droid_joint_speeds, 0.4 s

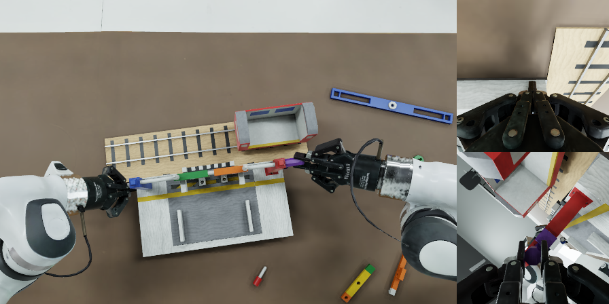R joints 103 -75 -94 -139 -23 164 72, 543 -155 166, 23 91 -36, -75 -7 -66, 19. L joints -36 0 23 -142 -51 142 -68, 481 255 36, 10 -48 -87, 99 15 2, 0. Camera 454 15 873, 15 -1 -99, 0 -100 1

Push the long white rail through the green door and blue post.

[0.00, 0.00, 0.00, 0.00, 0.00, 0.00, 0.00, 1.00, 0.00, 0.00, 0.00, 0.01, 0.00, -0.01, 0.01, 1.00]
